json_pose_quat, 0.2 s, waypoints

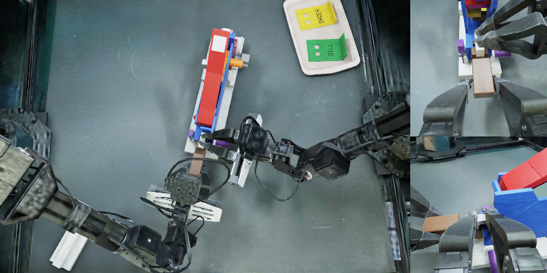R -12 7 93, 33 91 -24, 94 -34 0, 5. L -69 28 69, 84 -25 -48, -28 -96 1, 23. Camera -199 8 874, 24 0 -97, -4 -100 -1
{"right": {"position": [-0.012, 0.007, 0.093], "rotation": [0.355, -0.644, -0.451, -0.506], "gripper": 0.005}, "left": {"position": [-0.069, 0.028, 0.069], "rotation": [0.078, 0.852, -0.118, 0.504], "gripper": 0.023}}

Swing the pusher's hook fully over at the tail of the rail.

{"right": {"position": [-0.012, -0.001, 0.105], "rotation": [0.348, -0.651, -0.453, -0.500], "gripper": 0.022}, "left": {"rotation": [0.080, 0.851, -0.116, 0.505], "gripper": 0.000}}
